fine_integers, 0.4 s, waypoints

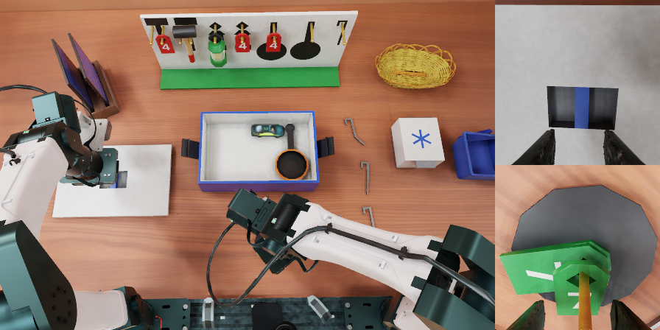R 125 -36 34, -7 -3 -100, 60 -80 -2, 44. L 286 332 69, 14 4 -99, 2 -100 -4, 33. Camera 56 26 795, 32 1 -95, -1 -100 -1
12470,-3576,3387,29667,9975,-1223,4450,28567,33226,6909,-30957,-200,-2186,3329

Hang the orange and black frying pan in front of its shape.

12544,-3605,5386,29690,9983,-1181,4444,28539,33202,6902,-30952,-200,-2169,3222
